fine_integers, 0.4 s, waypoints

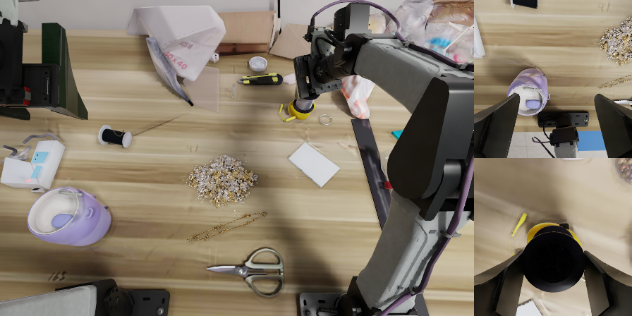R 535 -204 89, 60 19 -78, 30 -95 0, 63. L 273 274 301, 46 -3 -89, 0 -100 3, 87. Camera 56 -3 554, 48 0 -88, 1 -100 0
53526,-20414,8888,-28338,-4347,-10018,6350,27321,27414,30084,30284,33,7306,8700

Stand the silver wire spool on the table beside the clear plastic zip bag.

52386,-18451,13490,-28005,-5373,-9619,4818,27315,27412,30086,30284,31,7305,8700
